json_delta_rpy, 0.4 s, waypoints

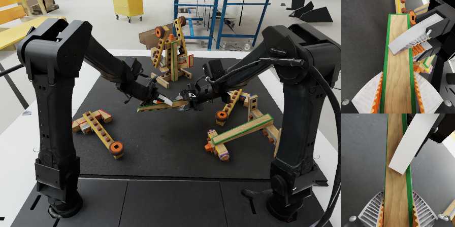R 374 -17 111, 22 80 -56, 74 24 63, 28. L 360 31 119, 0 -87 -49, -51 -42 75, 34. Camera -218 11 557, 77 0 -64, 1 -100 1

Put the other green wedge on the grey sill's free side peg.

{"right": {"position": {"x": 0.2, "y": 0.1, "z": -0.2}, "rotation": {"roll": 0.0, "pitch": 0.1, "yaw": -0.1}, "grip": 0.21}, "left": {"position": {"x": -0.3, "y": -0.6, "z": 0.6}, "rotation": {"roll": -0.2, "pitch": 0.1, "yaw": -0.1}, "grip": 0.21}}
